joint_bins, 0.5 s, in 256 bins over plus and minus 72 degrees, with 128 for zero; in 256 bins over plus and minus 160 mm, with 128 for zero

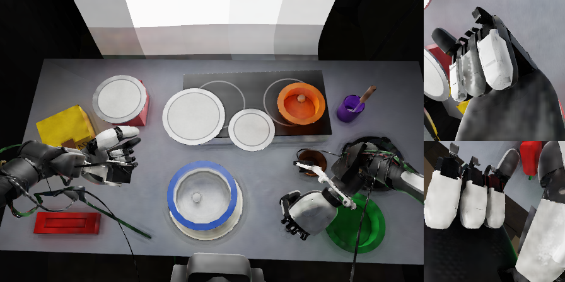R joints -51 -66 82 73 -83 125, 286 -197 13, -14 -14 -98, 72 -70 0, 27, tips 44 98 66, 46 44 72, 26 75 5, 39 74 -10, 51 73 -28. L joints 34 -41 61 -20 39 -74, 440 212 144, 81 -56 -16, -13 9 -99, 24, tips 19 -97 76, 19 -46 77, 18 -73 13, 35 -73 3, 51 -72 -7. Camera 150 -8 870, 36 4 -93, 2 -100 -4

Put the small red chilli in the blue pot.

128 128 128 128 129 129 24 128 123 127 128 133 126 128 128 128 128 128 128 128 128 128 128 128 128 128 128 128 76 128 128 128 128 128 128 128 128 128 128 128 128 128 128 128
